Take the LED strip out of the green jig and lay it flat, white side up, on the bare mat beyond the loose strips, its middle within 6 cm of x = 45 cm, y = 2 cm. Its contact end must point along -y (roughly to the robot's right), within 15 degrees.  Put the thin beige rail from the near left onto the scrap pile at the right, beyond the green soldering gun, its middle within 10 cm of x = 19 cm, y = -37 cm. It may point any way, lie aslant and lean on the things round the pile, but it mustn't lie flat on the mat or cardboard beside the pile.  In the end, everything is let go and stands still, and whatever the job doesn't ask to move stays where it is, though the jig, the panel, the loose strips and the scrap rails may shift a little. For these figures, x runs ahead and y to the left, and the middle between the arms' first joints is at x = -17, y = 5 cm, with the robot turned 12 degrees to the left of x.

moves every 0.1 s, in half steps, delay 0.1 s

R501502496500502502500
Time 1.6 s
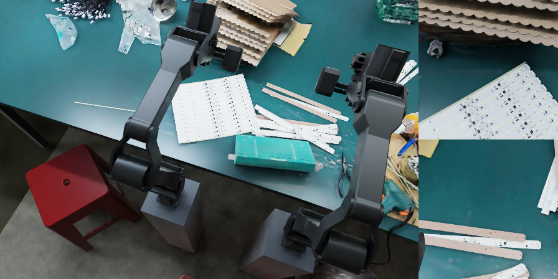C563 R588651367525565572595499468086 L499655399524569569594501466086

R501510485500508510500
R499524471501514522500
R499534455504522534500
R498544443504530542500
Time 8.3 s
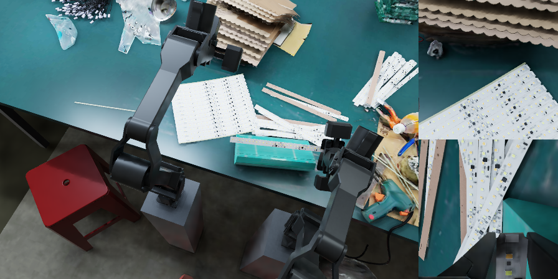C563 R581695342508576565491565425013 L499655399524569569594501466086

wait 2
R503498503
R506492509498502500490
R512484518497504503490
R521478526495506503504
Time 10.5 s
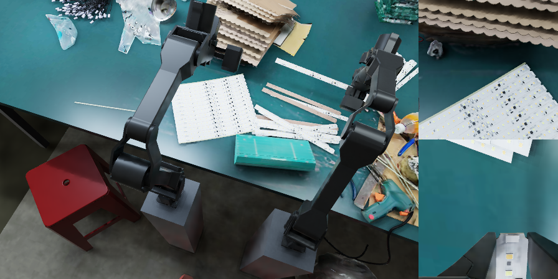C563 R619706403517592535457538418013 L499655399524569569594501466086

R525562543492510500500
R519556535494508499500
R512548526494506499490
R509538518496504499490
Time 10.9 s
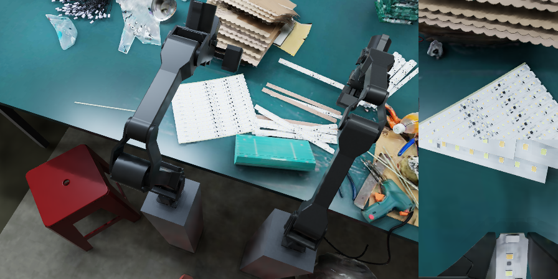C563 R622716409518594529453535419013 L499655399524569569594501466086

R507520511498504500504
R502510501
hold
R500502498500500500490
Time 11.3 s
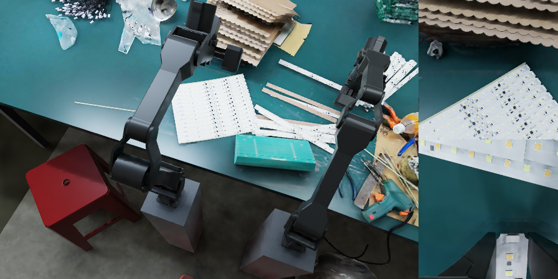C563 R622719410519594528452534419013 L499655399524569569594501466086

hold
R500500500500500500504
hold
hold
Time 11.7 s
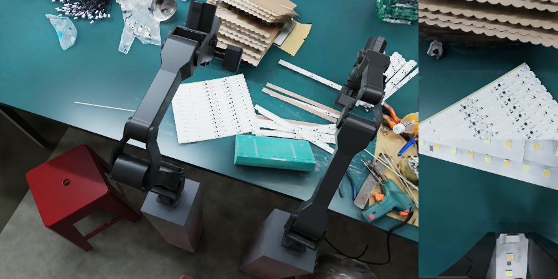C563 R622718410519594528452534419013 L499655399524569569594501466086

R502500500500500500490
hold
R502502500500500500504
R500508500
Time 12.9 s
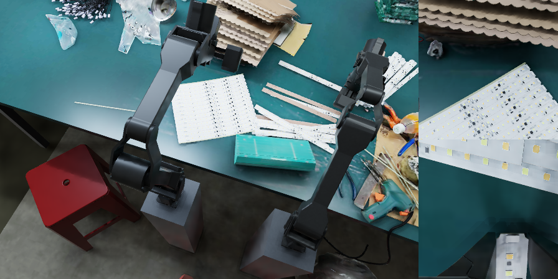C563 R622720410519594529452535419013 L499655399524569569594501466086

R498502500500500500504
R500500500500500500518
R500500500500500500518
R500494500500500500513
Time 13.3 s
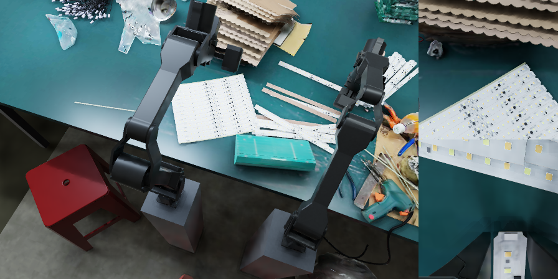C563 R623719411520593530452536420033 L499655399524569569594501466086

R499498496
R496470493
R491446488
R487418481
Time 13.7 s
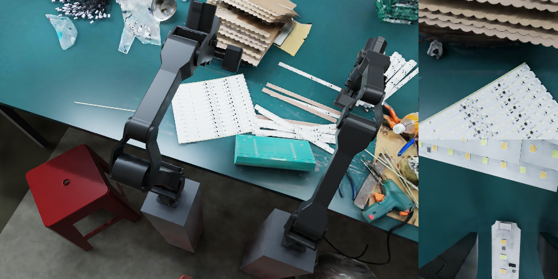C563 R622715409519594528452534419031 L499655399524569569594501466086

R486402477
R492436485
R497476497
hold
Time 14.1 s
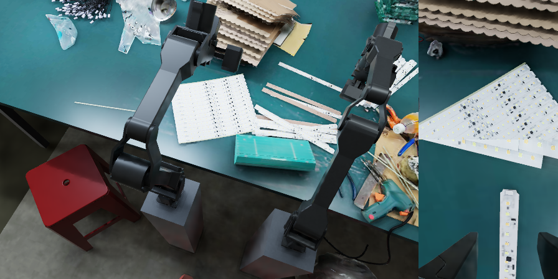C563 R620702407519594529452535419031 L499655399524569569594501466086

hold
hold
hold
L495502505498496500500
L478510520493488498500
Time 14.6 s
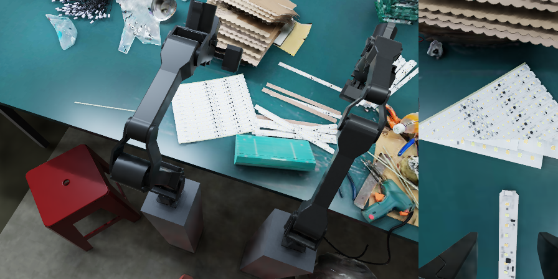C563 R620702407519594529452535419031 L498656399523569568595501468086

L450522541485476496500
L423536558476462494500
L397548566471452493500
L369560569469442489500
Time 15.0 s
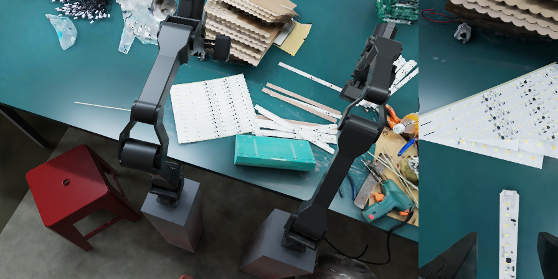C563 R620702407519594529452535419031 L485662409510578562599494490086

L343572565466434486500
L323586549463426482500
L304598531462422480500
L296604506464420478500
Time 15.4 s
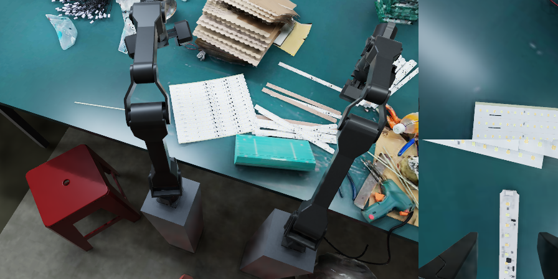C563 R620702407519594529452535419031 L450679419493591540590489542086

L295610480466420477500
L304610455468422477500
L319610435470426477500
L343602421474432478500
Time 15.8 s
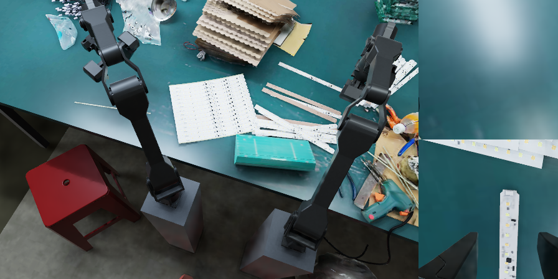C563 R620702407519594529452535419031 L407705409494599510547494588086

L371592418479440480500
L401576423482452484500
L432556438487464489500
L460532462494478493500
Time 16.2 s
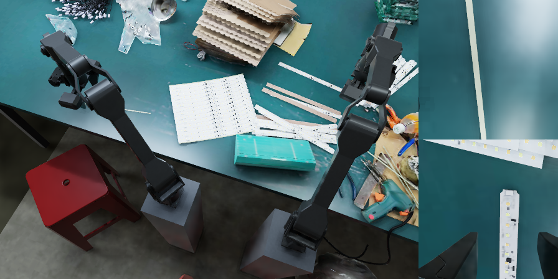C563 R620702407519594529452535419031 L390718395503600498519502598086

L484514485497492497500
L496502499
hold
hold
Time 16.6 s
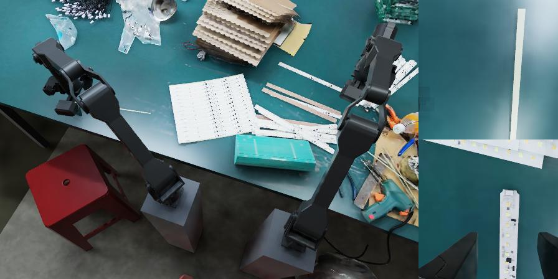C563 R620702407519594529452535419031 L389719394504600497516503599086

hold
hold
L502500501500498502460
L506500501500500502460
L507502502500500500460
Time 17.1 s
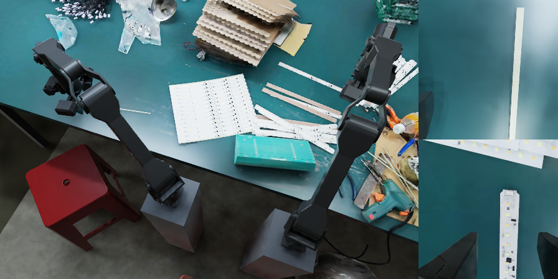C563 R620702407519594529452535419031 L389720394504600497516502599049

L509502504500500500468
L507500502502500500489
L509502502
L507502504
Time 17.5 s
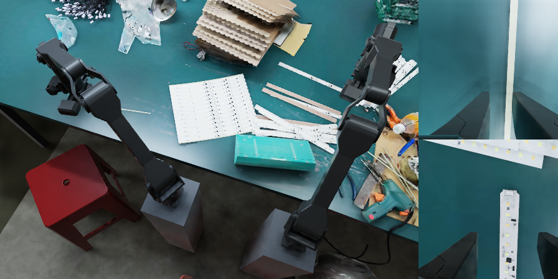C563 R620702407519594529452535419031 L390720394504600497516502599016

L507500504
L509502504
L509502502
L509502504
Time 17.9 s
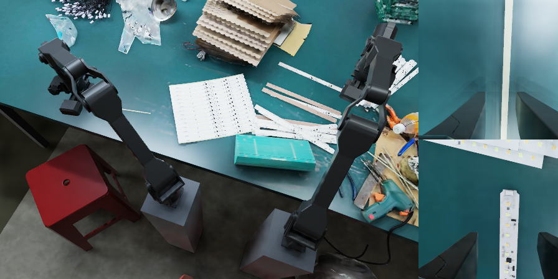C563 R620702407519594529452535419031 L392720395504600497516502599016

L507500504
L506504501
L500506500
L500506500
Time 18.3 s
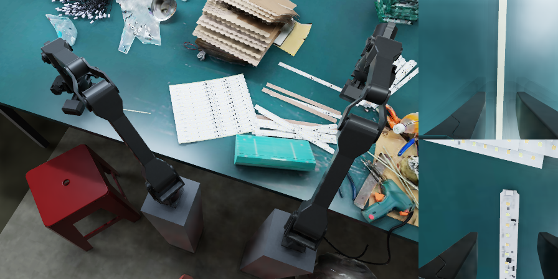C563 R620702407519594529452535419031 L393721395504600497516502599016

L500506500
L500508500
L500500500
L500500500
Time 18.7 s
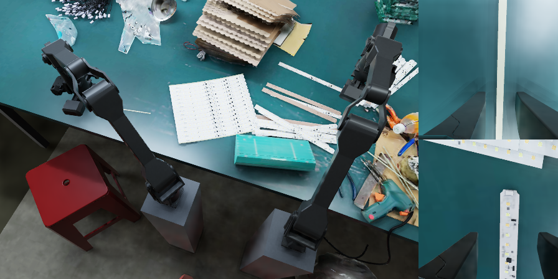C563 R620702407519594529452535419031 L393721395504600497516502599016

hold
hold
L500502500500500500495
L500502500500500500495
L500502500500500500495
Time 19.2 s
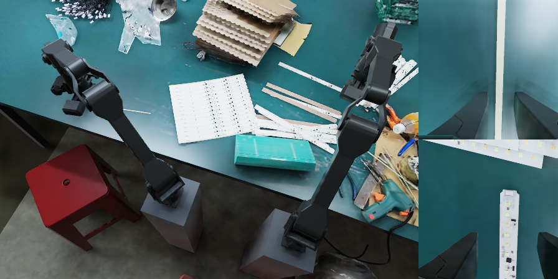C563 R620702407519594529452535419031 L393721396504600498516501599008

hold
L500500500500500500492
hold
hold
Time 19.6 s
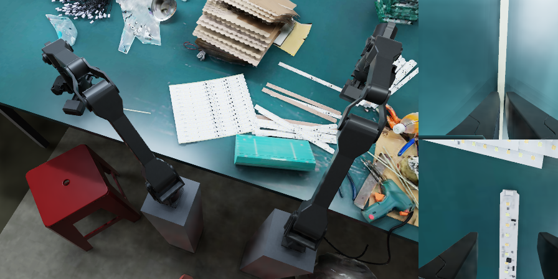C563 R620702407519594529452535419031 L393721396504600498517501599003

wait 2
L500490498
L500478500
L500458500
L499440504
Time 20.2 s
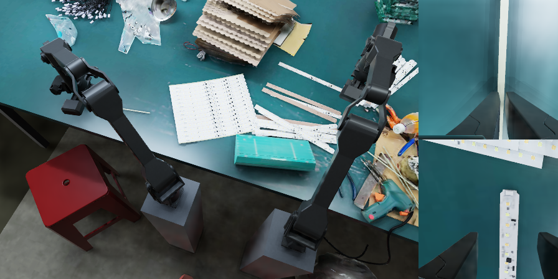C563 R620702407519594529452535419031 L393718395504600498516502599003

L501456504
L500484502
hold
hold
